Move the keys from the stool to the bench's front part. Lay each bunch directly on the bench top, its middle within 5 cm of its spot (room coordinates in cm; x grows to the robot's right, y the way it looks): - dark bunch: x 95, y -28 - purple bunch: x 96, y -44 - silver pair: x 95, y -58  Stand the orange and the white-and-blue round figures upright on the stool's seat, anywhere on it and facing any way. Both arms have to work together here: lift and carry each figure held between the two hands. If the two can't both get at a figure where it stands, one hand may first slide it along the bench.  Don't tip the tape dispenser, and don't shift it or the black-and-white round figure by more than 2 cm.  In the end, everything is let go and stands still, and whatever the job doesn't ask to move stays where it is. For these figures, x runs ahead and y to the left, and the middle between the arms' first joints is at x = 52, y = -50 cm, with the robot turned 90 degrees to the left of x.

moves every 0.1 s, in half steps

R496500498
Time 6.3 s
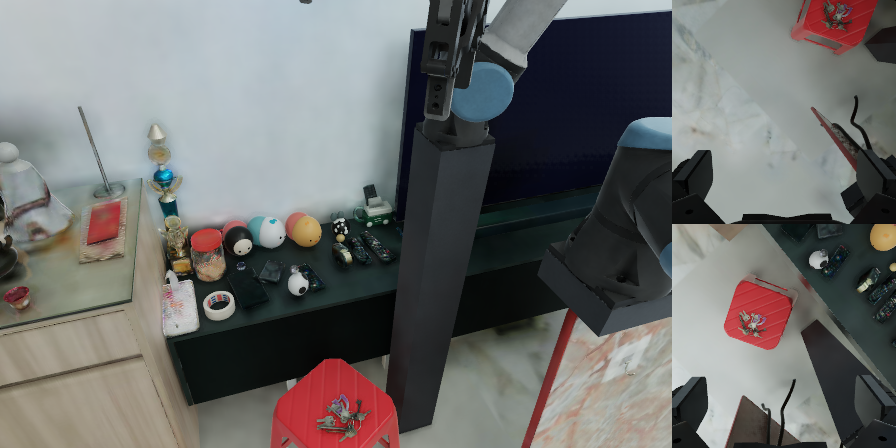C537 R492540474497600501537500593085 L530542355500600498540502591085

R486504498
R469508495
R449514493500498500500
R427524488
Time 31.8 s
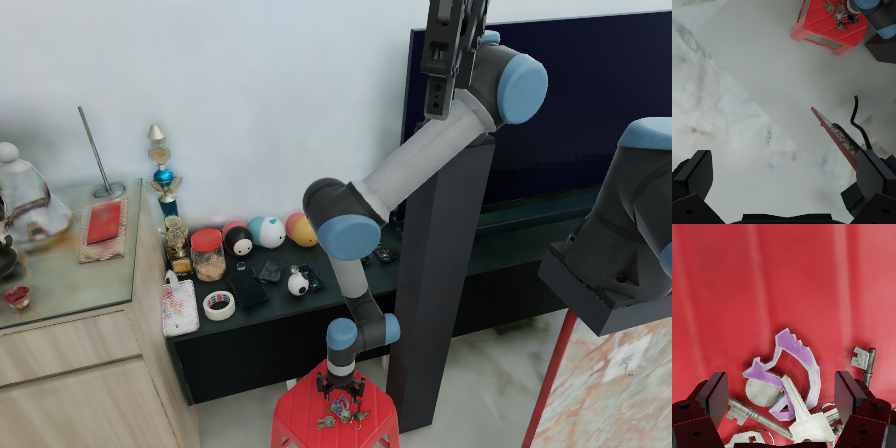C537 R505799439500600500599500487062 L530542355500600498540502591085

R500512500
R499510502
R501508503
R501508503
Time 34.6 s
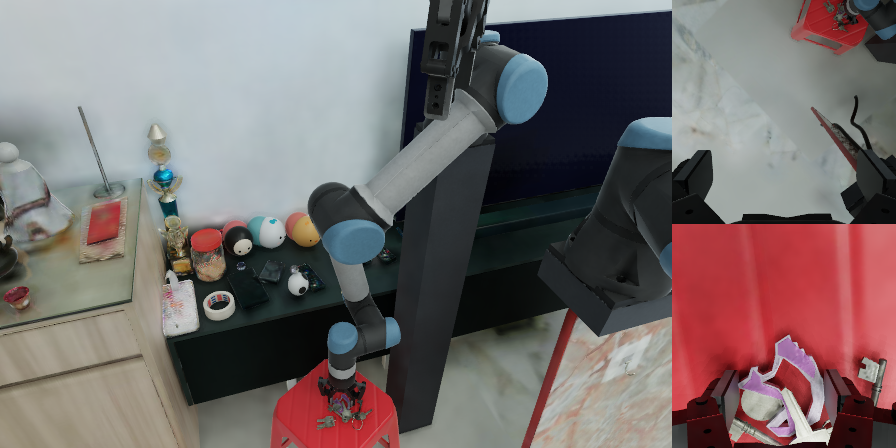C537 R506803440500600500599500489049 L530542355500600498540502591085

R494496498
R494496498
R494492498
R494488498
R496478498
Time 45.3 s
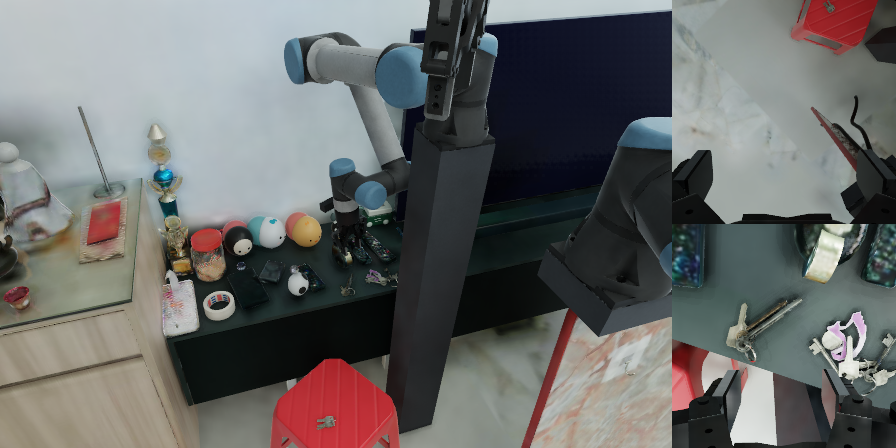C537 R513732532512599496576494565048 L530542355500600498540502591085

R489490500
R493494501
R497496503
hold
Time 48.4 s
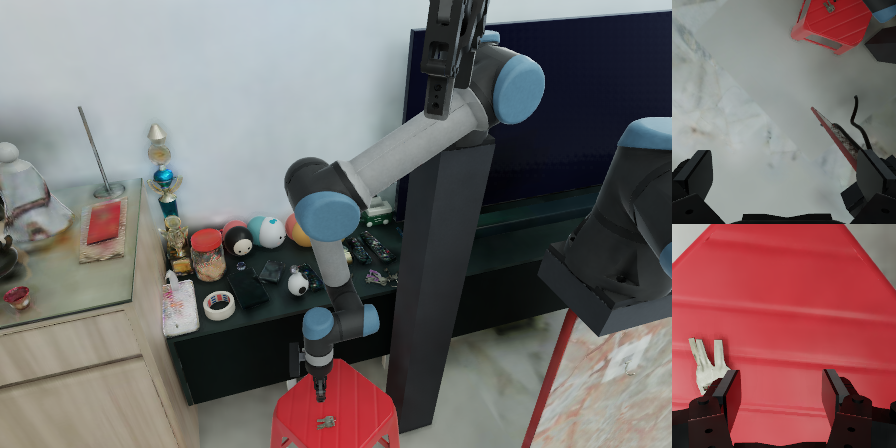C537 R491789437500600501489499599048 L530542355500600498540502591085

R561544395497474501500
R545530432498484499500
R529518463498490499500
R519512482
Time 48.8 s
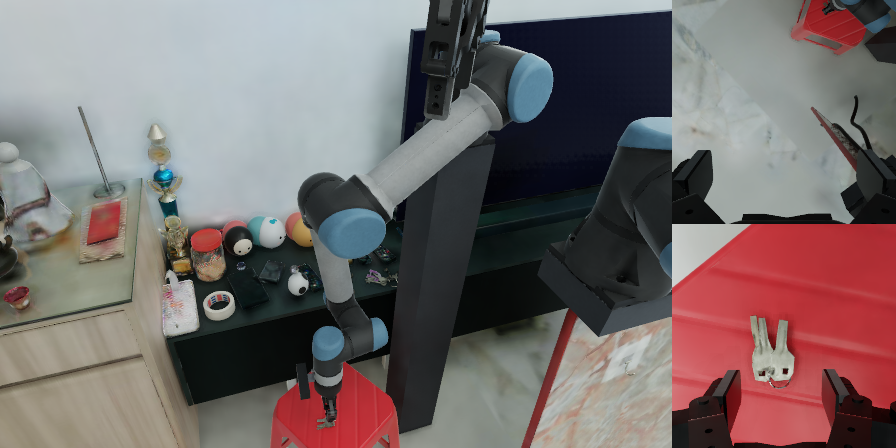C537 R497792427500600500480500598048 L530542355500600498540502591085

R514508493
R511506496
R509504500
R507504499
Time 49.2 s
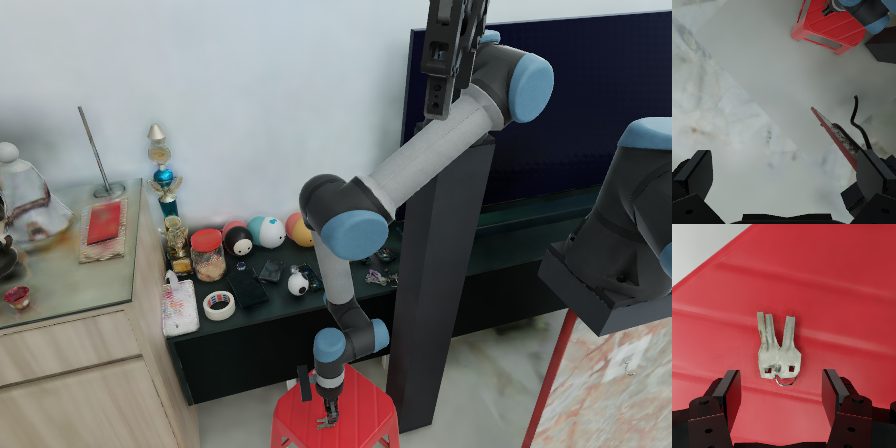C537 R498793426500600500479500598048 L530542355500600498540502591085

R506502501
hold
hold
hold
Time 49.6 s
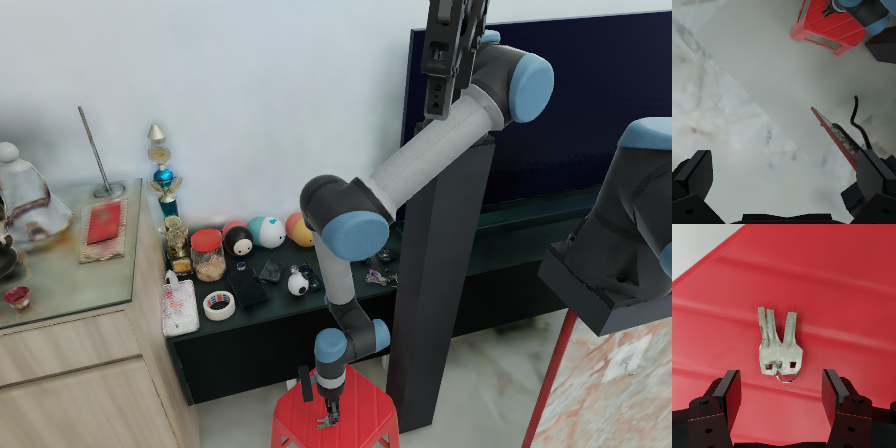C537 R498793426500600500479500598048 L530542355500600498540502591085

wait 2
R498506499
R498514499
R498520499
R498524499
R498522499
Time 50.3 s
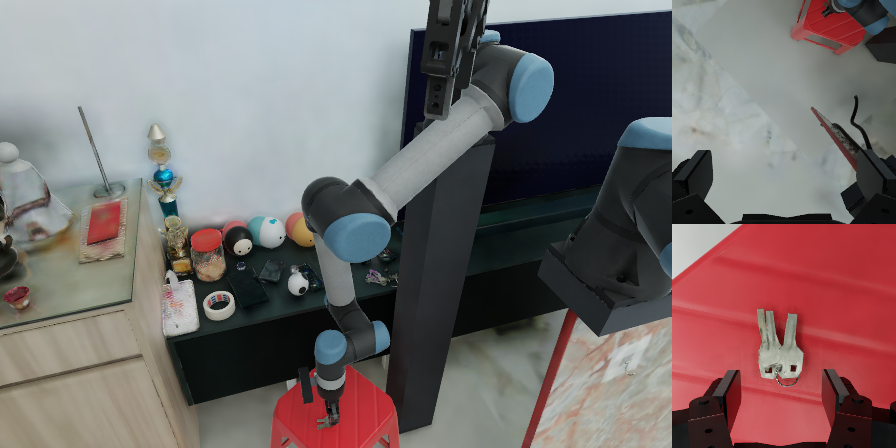C537 R498795426500600500479500598048 L530542355500600498540502591085

R498522499
R498520499
R498518499
R498518499
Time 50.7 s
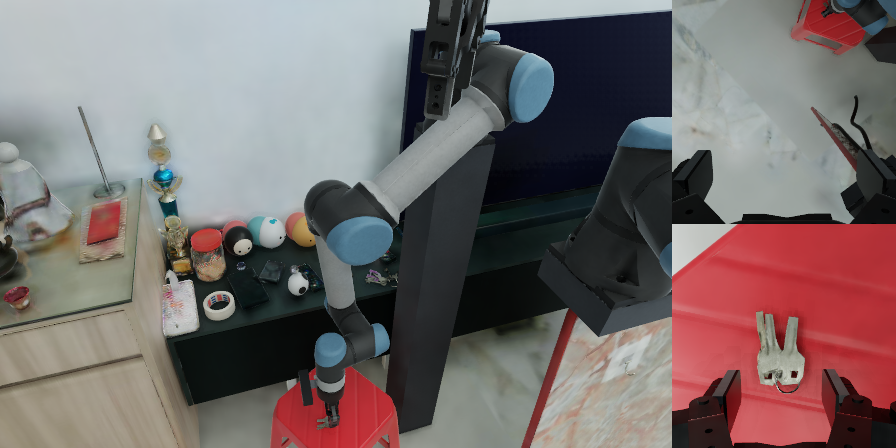C537 R498798426500600500479500598048 L530542355500600498540502591085

R498516499
R498514499
R498512499
R500510500
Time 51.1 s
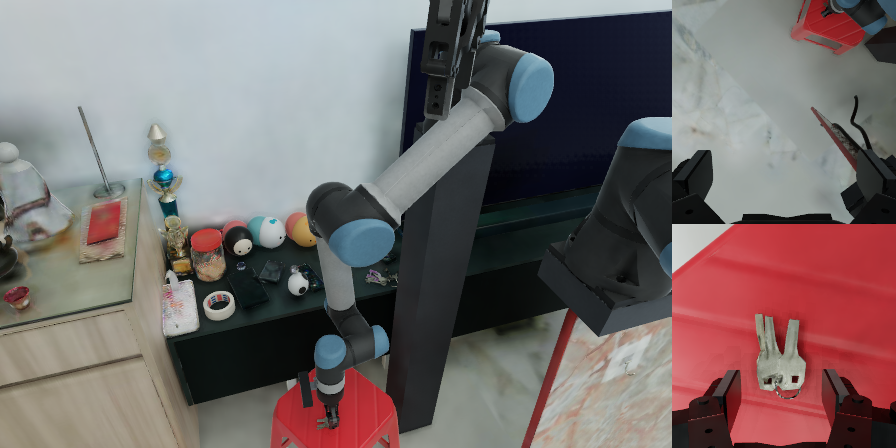C537 R498799426500600500479500598048 L530542355500600498540502591085

R500510500
R501508498
R499508497
R499508497
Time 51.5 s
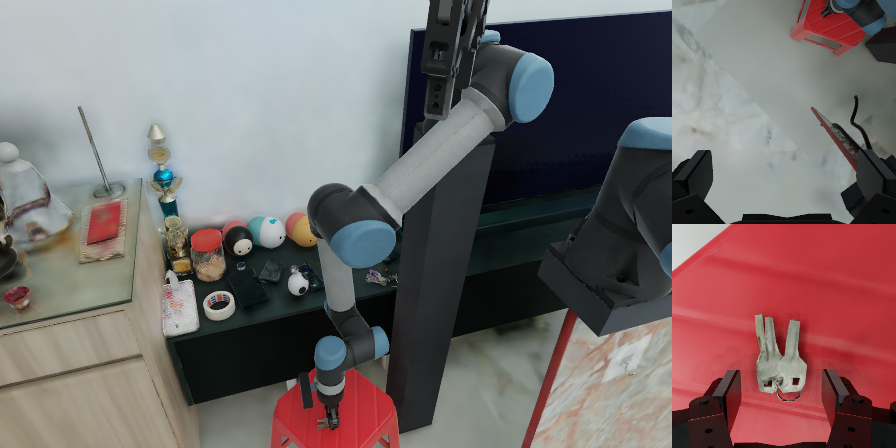C537 R498800426500600500479500598048 L530542355500600498540502591085

R498510499
R498510499
R498508499
R498508499
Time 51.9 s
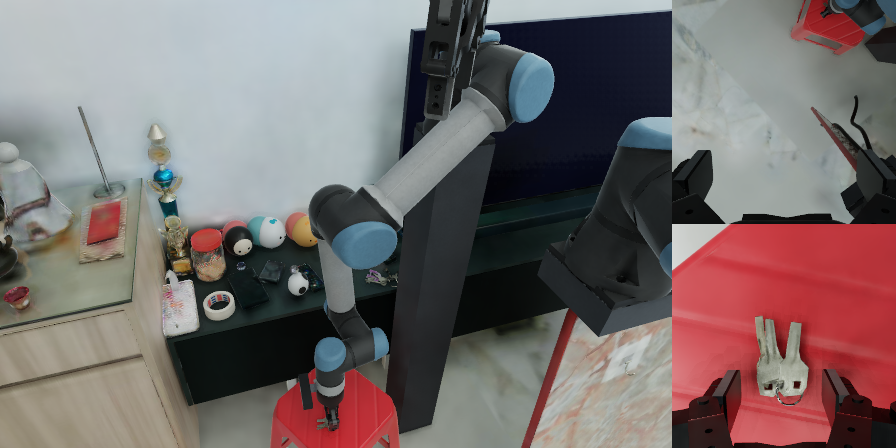C537 R498801425500600500479500598048 L530542355500600498540502591085

R500508500
R500508500
R500508500
R500506500
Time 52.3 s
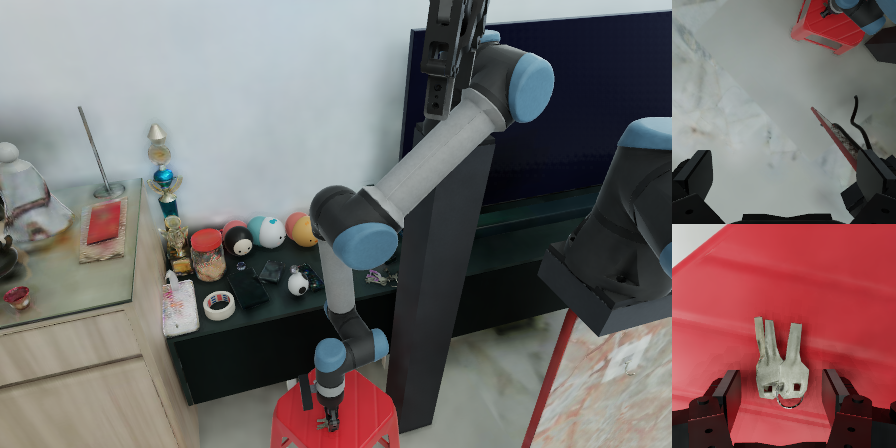C537 R498802425500600500479500598048 L530542355500600498540502591085

R498504499
hold
hold
hold
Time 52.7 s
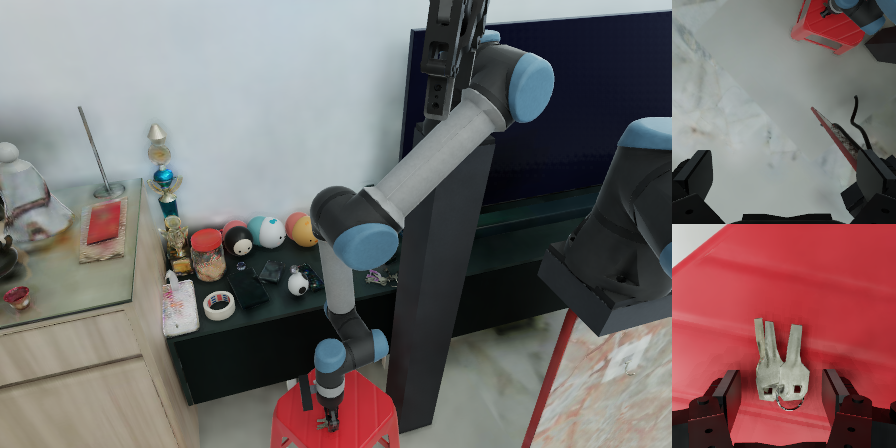C537 R498802425500600500479500598048 L530542355500600498540502591085

hold
hold
hold
R502500501500500500460
R502500501500500500460
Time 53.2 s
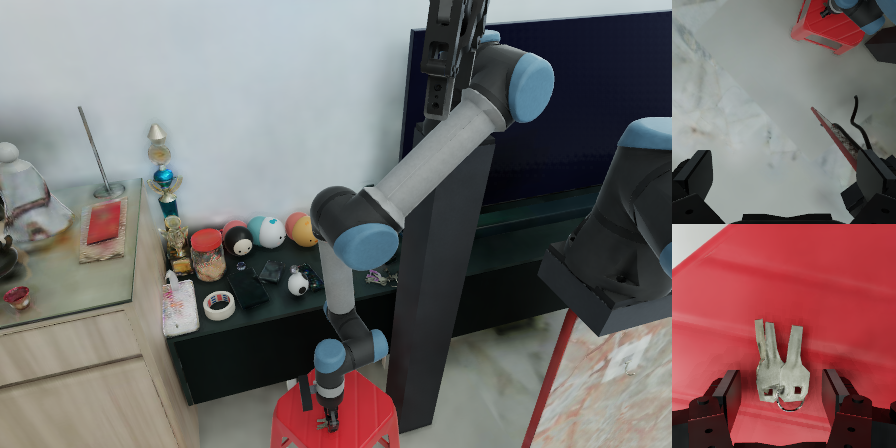C537 R498803425500600500479500598048 L530542355500600498540502591085

R502500501500502500460
hold
R500500500500500500463
R500498500500500500470
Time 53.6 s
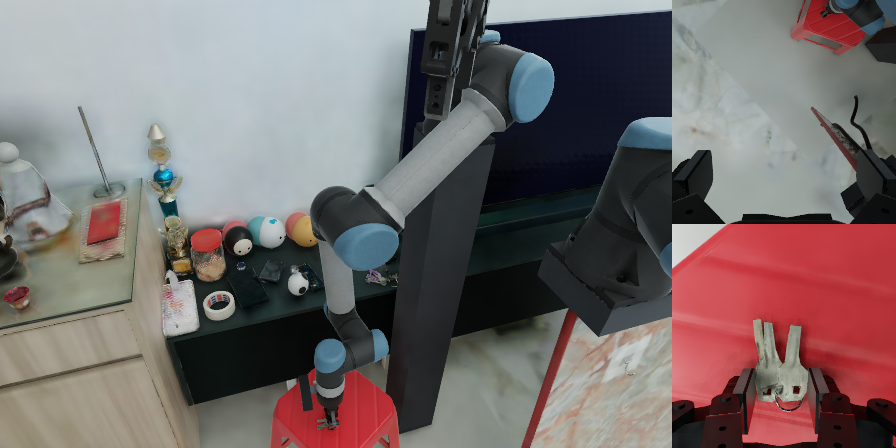C537 R498803425500600500480500598031 L530542355500600498540502591085

R500498500500500500470
R500498500500500500470
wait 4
R496494498
R496490498
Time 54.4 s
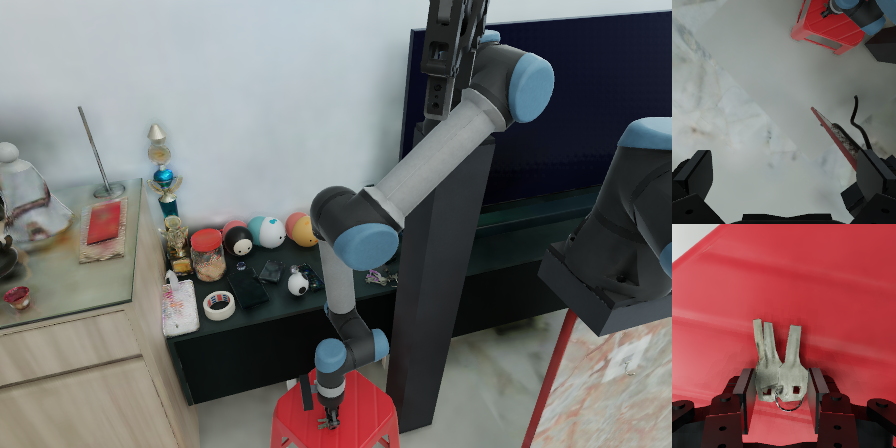C537 R498802426500600500480500598031 L530542355500600498540502591085

R496478498
R496468498
R497430516500508500490
R497396536501516498490
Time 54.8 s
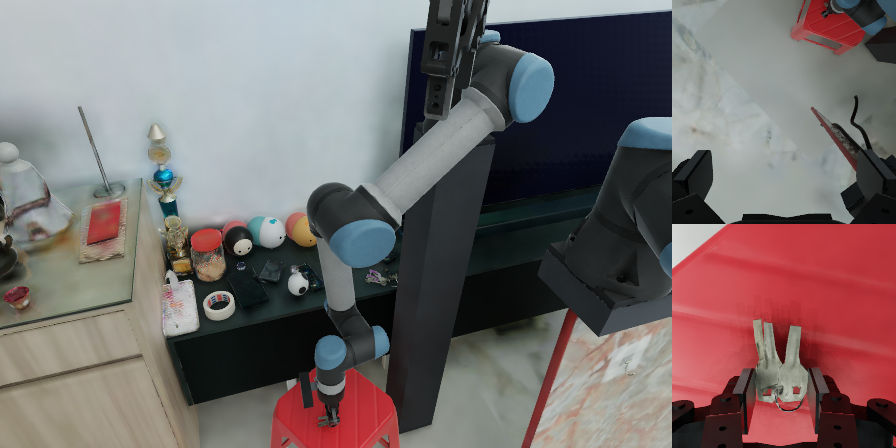C537 R498798426501600500480500598031 L530542355500600498540502591085

R498372565503528499490
R499360589503538497490
R500356607503546497490
R499390587503538497490
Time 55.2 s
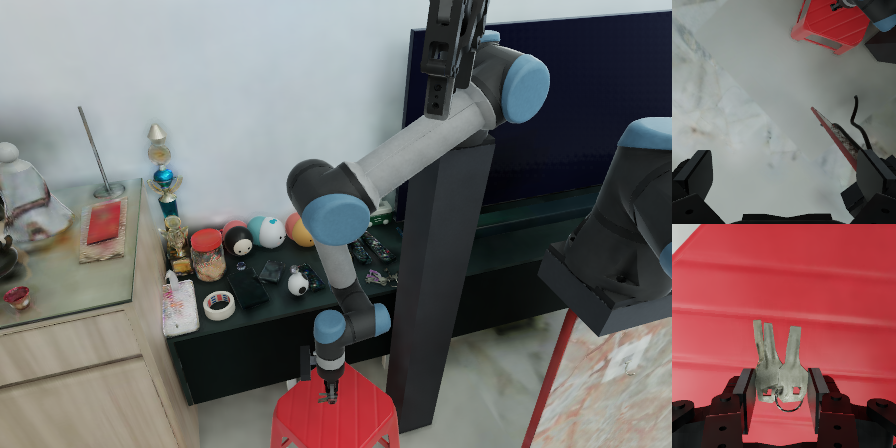C537 R499783436502600501494499600031 L530542355500600498540502591085

R499390593503540497490
R499388598503542497490
R499378608504546495490
R499368617504550495490
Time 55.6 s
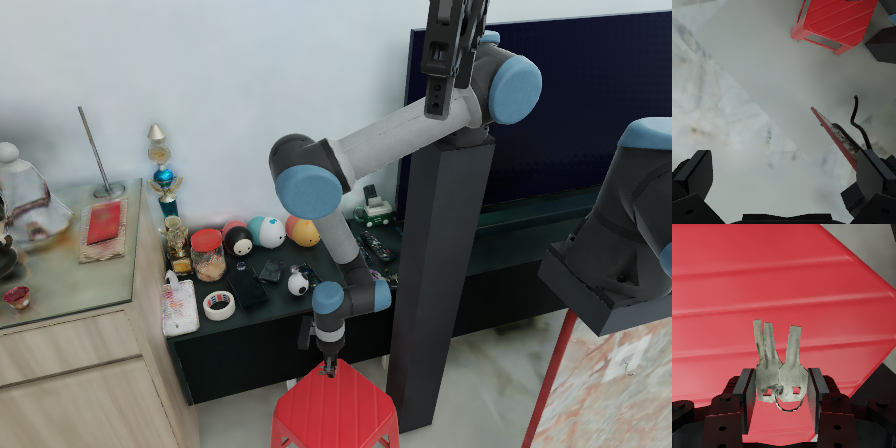C537 R499769447504600502511497599031 L530542355500600498540502591085

R501362623504552495490
R500394596502542496490
R502392597503542497490
R501390598503542497490
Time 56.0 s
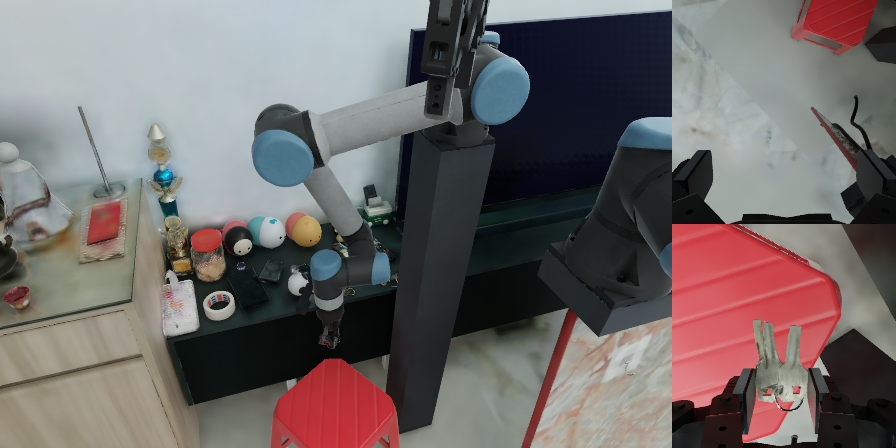C537 R500755460507600503530495595031 L530542355500600498540502591085

R501380609503546497490
R501370618504550495490
R501364624504552495490
R500394596503542497490
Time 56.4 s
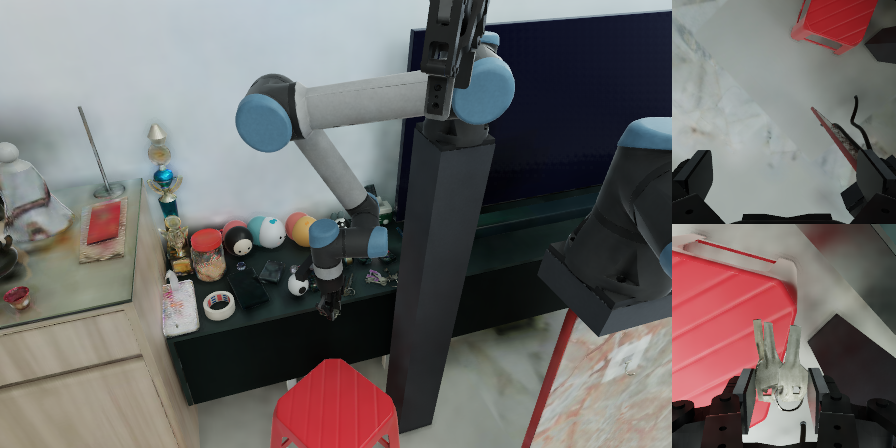C537 R500740474509600503548493587031 L530542355500600498540502591085

R502392597503542497490
R503390599503544497490
R502380610504546495490
R503370619504550495490
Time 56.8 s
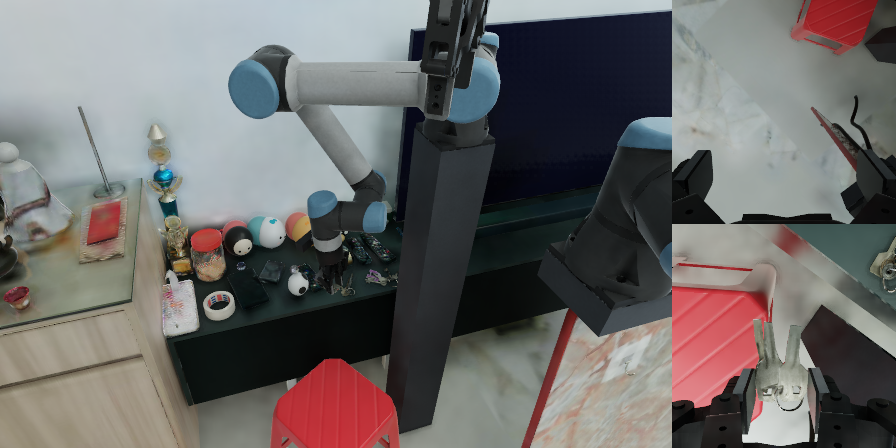C537 R500727486511599503563491577031 L530542355500600498540502591085

R502364625504552495490
R502394597503540497490
R504394597503542497490
R505390600503542497490
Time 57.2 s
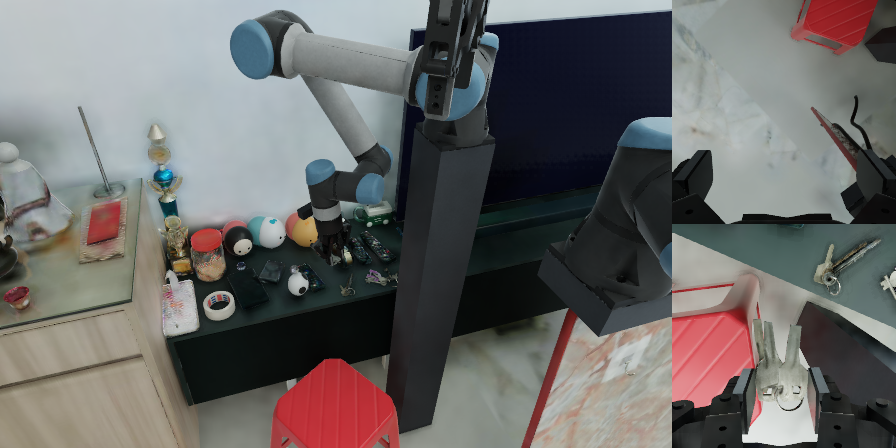C537 R500712499513599502576488564031 L530542355500600498540502591085

R504380611504548495490
R505370620504550495490
R505364624504554495490
R504396596504540495490
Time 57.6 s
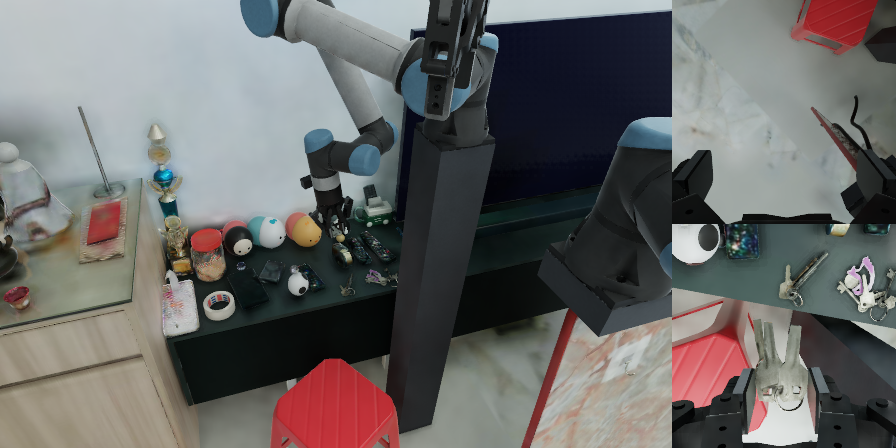C537 R501697512516599501587486547031 L530542355500600498540502591085

R505394598504542495490
R505392600502542494490
R505380609504546495490
R506370618504550495490
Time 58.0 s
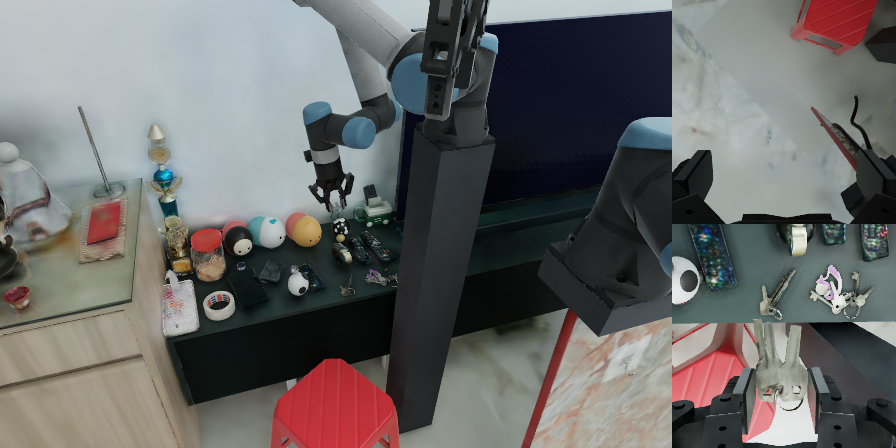C537 R501684524518598499594483531031 L530542355500600498540502591085

R505364624504552495490
R506396596503542497490
R506394596503542497490
R507390599504542495490
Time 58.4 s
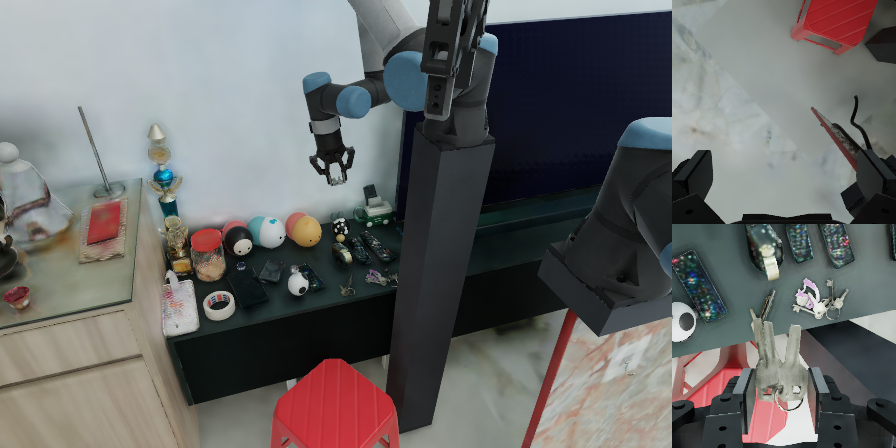C537 R502670537519598497597482512031 L530542355500600498540502591085

R505414579502534496490
R503438558502524496490
R502462536501514498490
R500480520500508500490
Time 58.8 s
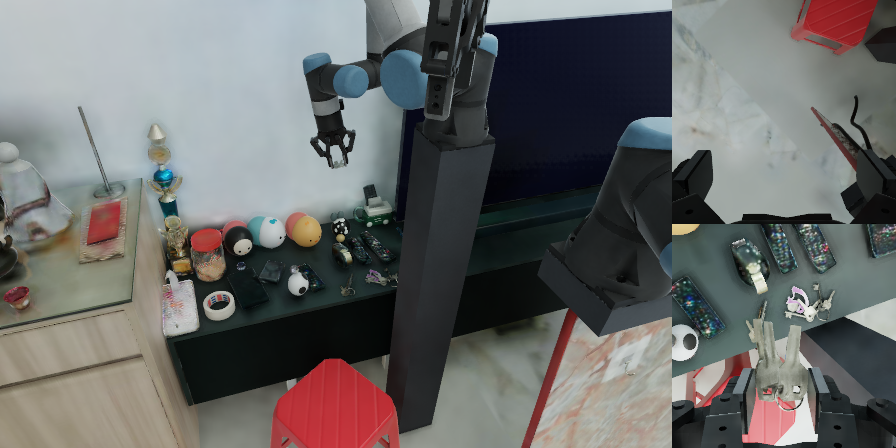C537 R502661544520598495598480501031 L530542355500600498540502591085

R499490513
R499496508
R498498506
hold
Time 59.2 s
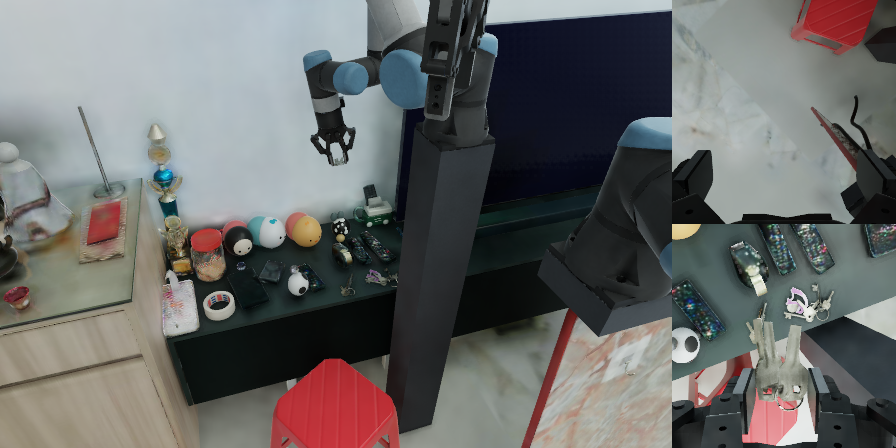C537 R502660546520598495598480500031 L530542355500600498540502591085

hold
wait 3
R503504503500504500490
R513514514501514498490
R528528532501532498490
